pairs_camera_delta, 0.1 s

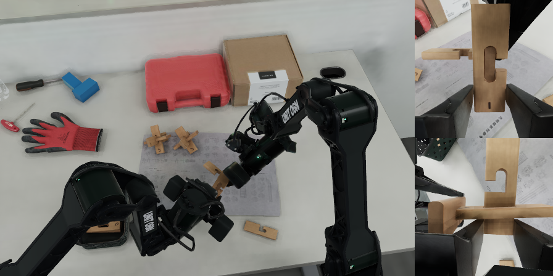R 63 113 922, -58 60 55, 49 -28 83, 28. L 13 148 900, 50 -28 82, 76 60 -26, 29. Camera 949, 0 -56 -83

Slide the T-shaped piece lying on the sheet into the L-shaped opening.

R: rotation rx=+0.0 ry=+0.0 rz=-0.1 grip=-28 | L: position x=+1 y=-1 z=+5 rotation rx=+4.1 ry=+3.1 rz=-1.6 grip=-29
